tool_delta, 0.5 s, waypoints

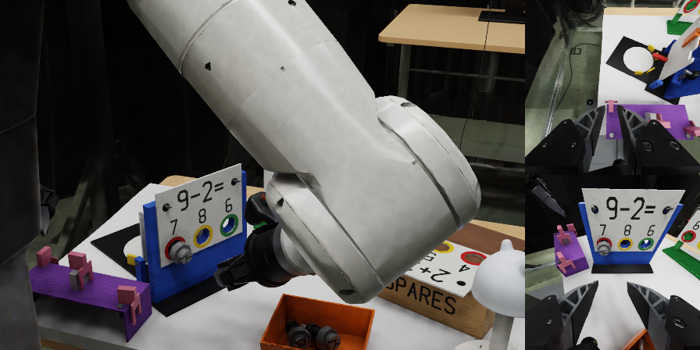R -37 516 789, -54 60 59, 74 0 68, 46. L -346 486 864, 16 89 44, 94 0 -33, 20. Camera 611, 0 42 91, 100 0 0

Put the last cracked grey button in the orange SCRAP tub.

R539481547500513500501 L500500500500500500501
